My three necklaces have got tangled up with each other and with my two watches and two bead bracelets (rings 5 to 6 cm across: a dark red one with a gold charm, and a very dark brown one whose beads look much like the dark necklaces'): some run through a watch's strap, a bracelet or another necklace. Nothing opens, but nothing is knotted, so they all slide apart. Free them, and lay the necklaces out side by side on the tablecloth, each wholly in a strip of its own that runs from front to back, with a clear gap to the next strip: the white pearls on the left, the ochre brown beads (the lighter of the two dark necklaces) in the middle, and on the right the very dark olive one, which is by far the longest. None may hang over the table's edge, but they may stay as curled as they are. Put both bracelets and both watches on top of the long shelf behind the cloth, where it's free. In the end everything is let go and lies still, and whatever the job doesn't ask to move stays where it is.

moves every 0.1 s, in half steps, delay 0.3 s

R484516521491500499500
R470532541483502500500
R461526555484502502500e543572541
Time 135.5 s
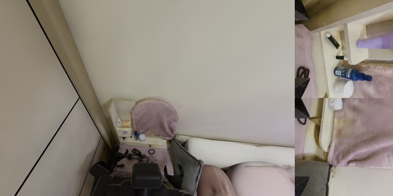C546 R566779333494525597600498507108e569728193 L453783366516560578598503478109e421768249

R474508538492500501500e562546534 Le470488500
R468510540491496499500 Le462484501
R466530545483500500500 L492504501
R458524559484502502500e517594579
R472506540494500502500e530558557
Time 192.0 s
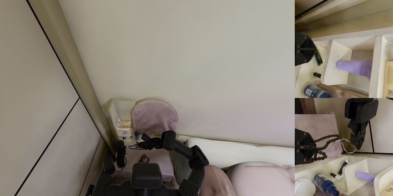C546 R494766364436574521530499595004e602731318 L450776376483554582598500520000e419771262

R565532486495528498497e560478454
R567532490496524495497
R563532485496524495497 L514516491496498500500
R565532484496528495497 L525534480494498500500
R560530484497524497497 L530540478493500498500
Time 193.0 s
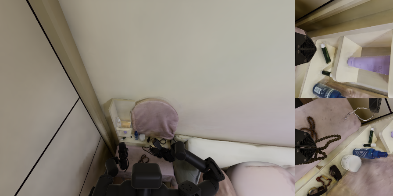C546 R525779358456578544571500570004e621731294 L455785371481558579597501522000e422771257

R553538482494524496497 L512550470493500498500
R549544482492524496497 L508552469491498499500
R549552484492528496497 L507556467491498499500
R542548482492524496497 L508550469493500498500
R536554482490522497497 L505548468493500498500
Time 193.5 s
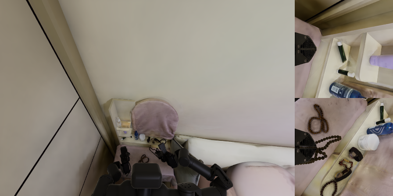C546 R538786355468581549584500554004e627729284 L457795365481561576597500524000e423770250

R537560486490526497497 L504552464493498498500
R535558485490524495497 L504548466493498498500
R529560485490522497497 L503548463491500499500
R529566487489524498497 L498550460491500499500
R527560486490520497497 L499544464491498499500
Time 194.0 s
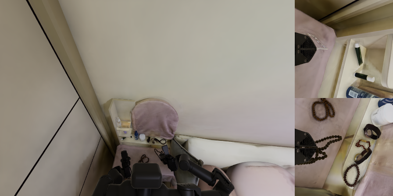C546 R548799353482585550594500534003e628730278 L458806358480566573597500526000e422767244

R517558489493512498497 L500548461490498497500
R512562493496508500497 L500550460492498496500e489484481
R508552493e488526485 L497544463493500498500e486486486
R504544492e490524485 L500534472
R503540497 L500528478496500500500
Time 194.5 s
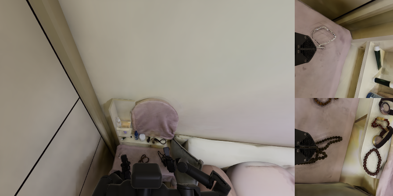C546 R555814351492588547598500518003e625736276 L458819348481571568596500528000e421764238

R502536495 L500528478
R502530495 L501520485
R500518496 L500514489
R501516497 L501512491
R500516500 L501514491
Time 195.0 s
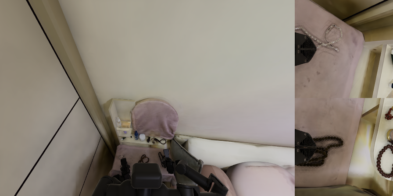C546 R556822351492588547599500517003e623740274 L458825344481573566596500527000e420762235

R501518497 L502516489
R500516496 L500514489
R500518496 L500514489
R499518498 L500514489
R499512498500500500532 L502510493498500501522
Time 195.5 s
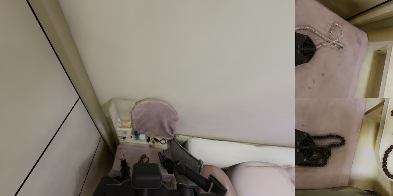C546 R556826351492588547599500517003e623741273 L458827342481573566596500527000e420761234

R499504498500500500532 L500504496498500501522
R499502496498500501526 L501502497500500500518
R499502498500500500510 L502502499500500500507
hold
hold
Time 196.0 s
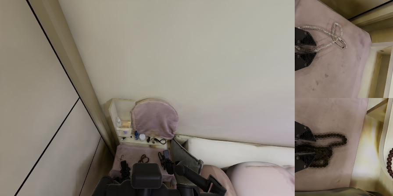C546 R556828351492588546599500517028e622742273 L457829341481573565596500527017e420760233

hold
hold
hold
hold
hold
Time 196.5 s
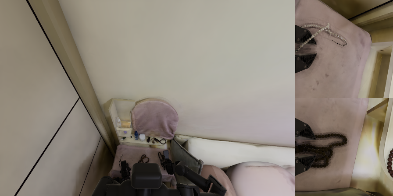C546 R556828351492588547599500517033e622742273 L458829340481573565596500527021e420761233

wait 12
R500470496 L511500511490500497500
R499440492 L523500521478500493500
R504450500 L520500520485502495500
R504448499504498500500 L517500522485502495500
R503438484507496502500 L519502523479500495500
R504448488508496499500 L517500523485502495500e511526553
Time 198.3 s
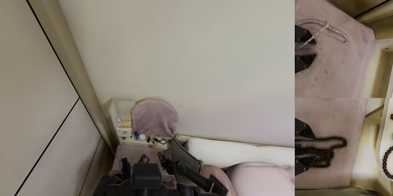C546 R555822349492588546599501517033e624739273 L460829342483579559596500528021e423765238

R504454477511492500500 L511496513490500497500e497514537
R501444468517486504500 L509492501491500499500
R503448463516486503500 L513490500493502498500
R504452458513488501500 L509486490
R499450458516486503500 L504482482
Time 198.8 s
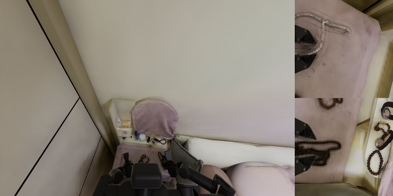C546 R555808346487584553598501522033e629728270 L465829345487587547596500527021e427770247

R501456457514486503500 L505482474
R503480467505492502500 L504488483
R506498483 L506486481
R502500495 L506482476e489490483
L509482473e489490483
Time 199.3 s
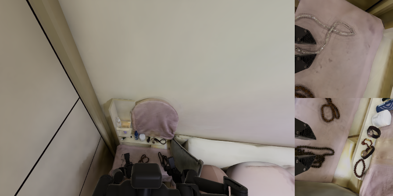C546 R554795338477574563594501533033e635706265 L467826341487588545596500526021e428770246

L504490483
L504490488
L502490489
L504490488
L502490489
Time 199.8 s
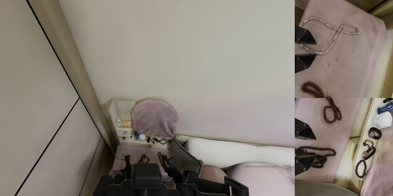C546 R554795336477574563594501534033e635703265 L469824336487588545596500526021e427768243

L502490489
L502490489
L502492489
L500494496
L499496498
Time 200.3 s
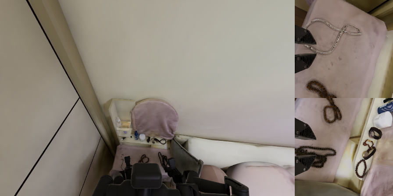C546 R554795336477574563594501534033e635703265 L469822333487588545596500526021e427767240

L498496501
hold
hold
hold
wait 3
L499504503502504499500
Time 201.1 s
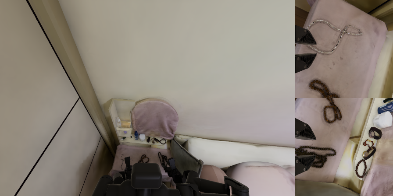C546 R555795336477574563594501534033e635703265 L470821332487588545596500526021e427767239

L498508507504508500500
L496510506503508501500
L498512505503508501500
L498512507503510501500
L500510504503508501500
L500510504502508499500
L500514504502510499500
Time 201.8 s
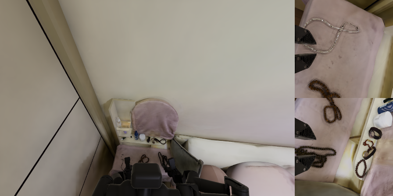C546 R555795336477574563594501534033e635703265 L469823334490587549598500519021e422766240

L498512505503508501500e495496498
L496512506503508501500e497496497
L500514504503510501500
L495512504503508501500
L497512503503510501500
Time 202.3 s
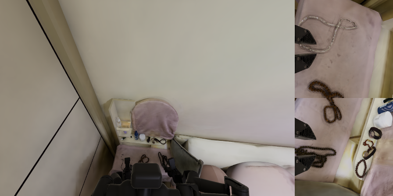C546 R555795336477574563594501534033e635703265 L469824336494585552599499512021e419764241

L498512505503510501500
L499512503503508501500
L501512502
L502514499
L501514497
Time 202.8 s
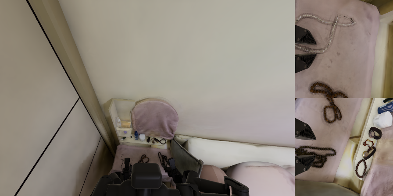C546 R555795336477574563594501534033e635703265 L468827337498584554600500504021e415763242

L501514497
L502516499
L501514497
L500500500
L500500500500500500500
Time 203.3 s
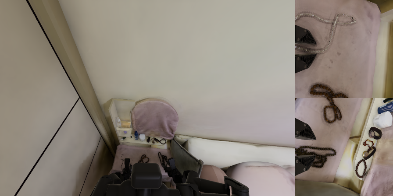C546 R555795336477574563594501534033e635703265 L468829337498583555600500504021e414763242

hold
hold
L501502497500500500479
L501502497500500500479
L502502499500500500486
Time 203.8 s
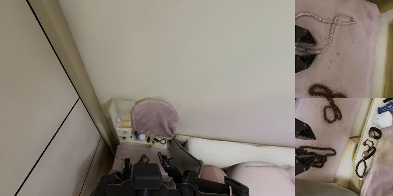C546 R555795336477574563594501534033e635703265 L468830338498583556600500504021e415763242

hold
hold
hold
L500498513
L500496528
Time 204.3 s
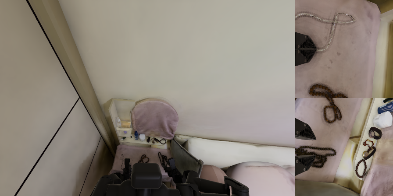C546 R555795336477574563594501534033e635703265 L468830338498583556600500504001e415763243

L496496540
L492496546
L493496543
L494496536
L494496530
L494498519
